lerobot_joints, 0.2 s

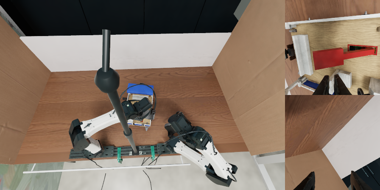R joints 45 28 59 -85 43 -94, 139 -272 281, 78 -18 -60, 56 63 54, 42. L joints -63 88 81 -58 -16 47, 209 -50 212, 43 -23 -87, -85 22 -48, 9. Camera -149 -35 1010, 51 -3 -86, -5 -100 0
{"right_j1.pos": 44.9, "right_j2.pos": 28.3, "right_j3.pos": 59.3, "right_j4.pos": -85.0, "right_j5.pos": 42.6, "right_j6.pos": -94.3, "right_grip.pos": 44, "left_j1.pos": -62.5, "left_j2.pos": 88.4, "left_j3.pos": 80.7, "left_j4.pos": -57.6, "left_j5.pos": -16.3, "left_j6.pos": 46.9, "left_grip.pos": 9}

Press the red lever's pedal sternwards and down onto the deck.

{"right_j1.pos": 44.9, "right_j2.pos": 28.3, "right_j3.pos": 59.3, "right_j4.pos": -85.0, "right_j5.pos": 42.6, "right_j6.pos": -94.3, "right_grip.pos": 44, "left_j1.pos": -62.4, "left_j2.pos": 87.0, "left_j3.pos": 79.3, "left_j4.pos": -56.9, "left_j5.pos": -16.5, "left_j6.pos": 46.9, "left_grip.pos": 8}
